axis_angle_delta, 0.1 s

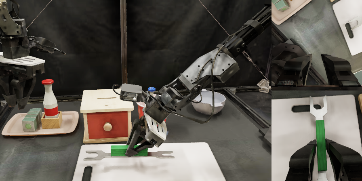R -17 22 55, 5 64 -77, 99 -10 -2, 16. L 17 277 178, -1 1 -100, -56 -83 0, 20. Camera -585 74 441, 92 -11 -37, -12 -99 0

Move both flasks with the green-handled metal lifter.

right position: -0.2 -0.1 -1.4; rotation: -0.01 -0.40 0.92 1.0; gripper: 0.0
left position: 0.0 0.0 0.0; gripper: 2.0
